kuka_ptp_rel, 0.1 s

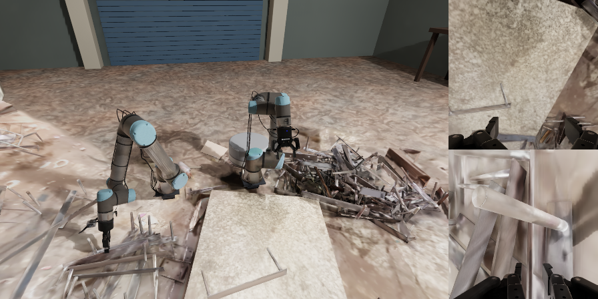R joints 32 -67 133 -174 -73 -155, 439 -617 57, 39 -9 -91, -91 -18 -38, 31. L joints 71 -127 113 -104 -81 -15, 377 360 486, 48 0 -88, 2 100 1, 87. Camera 1375 -144 1206, -84 15 -53, 17 98 0

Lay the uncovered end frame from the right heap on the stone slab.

R: PTP_REL {A1 0.05, A2 0.17, A3 -0.03, A4 -0.16, A5 -0.03, A6 0.05}
R: GRIP(31.6)
L: GRIP(87.6)
